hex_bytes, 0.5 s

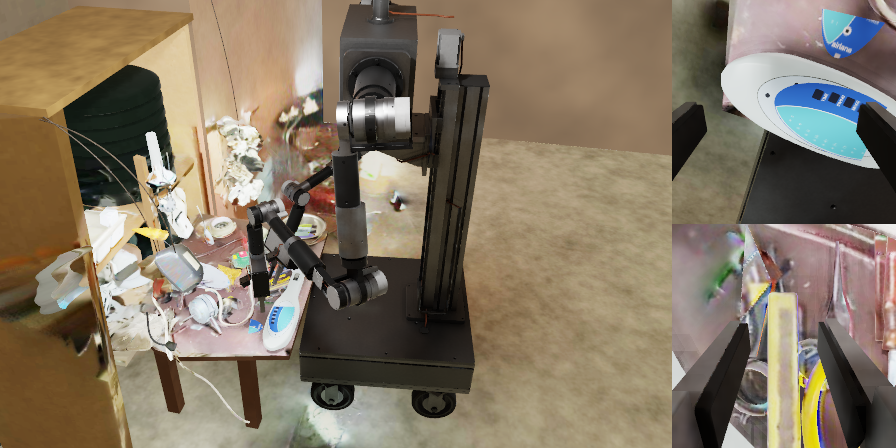R -208 1261 1530, -35 90 -24, -57 0 82, 27. L -215 1156 1301, 0 100 0, -20 0 98, 62. Base. Camera 1319, 0 56 83, 100 0 0

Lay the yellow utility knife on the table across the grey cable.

7DF8039B57E47FF82EAC38008008008008008003E2800800800
